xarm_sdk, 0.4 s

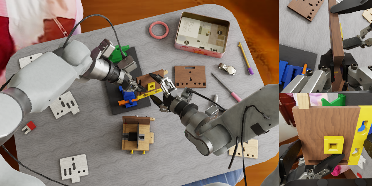R 475 -74 204, 81 45 -37, -47 11 -88, 93. L 466 -47 200, -23 -61 -76, -87 -21 44, 9. Camera 106 63 1254, 31 -9 -95, -26 -97 0
right.set_servo_cartesian([475.0, -73.8, 204.4, -113.1, 17.2, -68.0])
right.set_gripper_position(790)
left.set_servo_cartesian([466.1, -47.5, 199.6, 150.0, -28.8, -60.8])
left.set_gripper_position(72)

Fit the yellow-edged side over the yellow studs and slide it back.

right.set_servo_cartesian([475.0, -74.1, 203.2, -112.8, 17.1, -67.9])
right.set_gripper_position(850)
left.set_servo_cartesian([466.3, -46.4, 199.5, 150.0, -28.9, -60.8])
left.set_gripper_position(0)
